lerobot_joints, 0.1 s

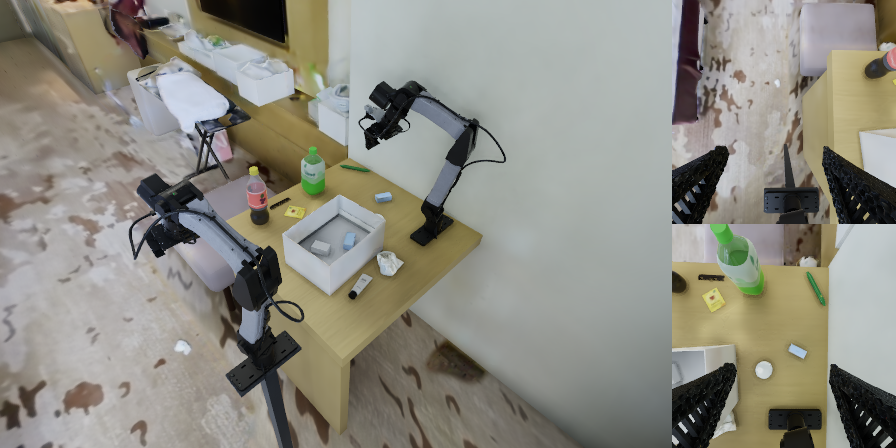R joints 14 78 99 -85 7 13, 272 -349 299, 45 -1 -89, -1 -100 1, 94. L joints 12 76 99 -85 6 12, 272 439 311, 48 0 -88, -3 -100 -2, 94. Camera -546 628 1040, 54 -51 -67, -68 -73 0
{"right_j1.pos": 14.3, "right_j2.pos": 77.7, "right_j3.pos": 98.8, "right_j4.pos": -85.1, "right_j5.pos": 7.3, "right_j6.pos": 12.8, "right_grip.pos": 100, "left_j1.pos": 11.7, "left_j2.pos": 76.0, "left_j3.pos": 99.4, "left_j4.pos": -84.6, "left_j5.pos": 5.8, "left_j6.pos": 11.6, "left_grip.pos": 100}

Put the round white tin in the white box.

{"right_j1.pos": 13.3, "right_j2.pos": 77.9, "right_j3.pos": 99.4, "right_j4.pos": -85.6, "right_j5.pos": 5.4, "right_j6.pos": 9.3, "right_grip.pos": 91, "left_j1.pos": 11.7, "left_j2.pos": 76.0, "left_j3.pos": 99.4, "left_j4.pos": -84.6, "left_j5.pos": 5.8, "left_j6.pos": 11.6, "left_grip.pos": 100}
